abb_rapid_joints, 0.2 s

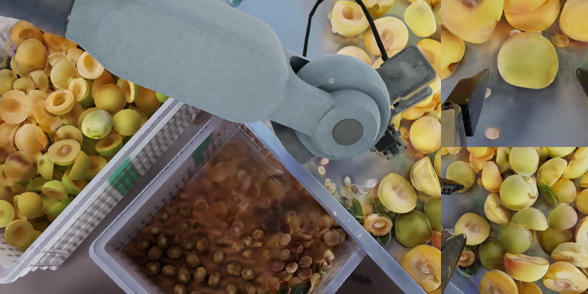R joints -57 -48 7 128 124 -18 -2, 422 -331 159, 55 15 -82, 27 -96 1, 101. L joints 143 85 -101 -89 -146 26 -51, 516 -172 41, 40 -26 -88, -55 -84 0, 73. Camera 207 -72 767, 23 11 -97, 45 -90 0
T_ROB_R: MoveAbsJ [-56.9,-47.5,7.4,127.9,123.9,-18.2,-2.3], vmax, fine, tool0;
T_ROB_R: g_MoveTo 101.4;
T_ROB_L: MoveAbsJ [142.6,84.5,-100.8,-88.8,-145.8,25.6,-50.8], vmax, fine, tool0;
T_ROB_L: g_MoveTo 72.9;

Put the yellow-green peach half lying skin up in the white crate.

T_ROB_L: MoveAbsJ [144.5,85.8,-99.7,-86.0,-143.9,25.6,-49.3], vmax, fine, tool0;
